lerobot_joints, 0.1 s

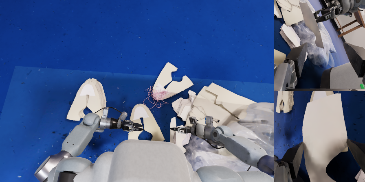R joints -39 19 -48 91 91 -19 -28, 281 -200 171, 15 74 -65, 21 -67 -71, 70. L joints 66 -58 -1 -76 -42 27 69, 262 1 227, -4 -99 -13, -51 -9 85, 57. Camera 61 27 1447, 33 2 -94, 7 -100 1
{"right_j1.pos": -39.4, "right_j2.pos": 19.2, "right_j3.pos": -48.1, "right_j4.pos": 91.2, "right_j5.pos": 90.6, "right_j6.pos": -18.8, "right_j7.pos": -27.9, "right_grip.pos": 69, "left_j1.pos": 66.2, "left_j2.pos": -57.8, "left_j3.pos": -0.8, "left_j4.pos": -75.8, "left_j5.pos": -42.4, "left_j6.pos": 26.9, "left_j7.pos": 69.1, "left_grip.pos": 56}

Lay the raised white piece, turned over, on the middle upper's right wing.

{"right_j1.pos": -40.3, "right_j2.pos": 22.3, "right_j3.pos": -48.2, "right_j4.pos": 86.4, "right_j5.pos": 90.6, "right_j6.pos": -15.9, "right_j7.pos": -36.6, "right_grip.pos": 66, "left_j1.pos": 57.1, "left_j2.pos": -62.0, "left_j3.pos": 7.6, "left_j4.pos": -63.4, "left_j5.pos": -43.1, "left_j6.pos": 25.4, "left_j7.pos": 77.7, "left_grip.pos": 55}
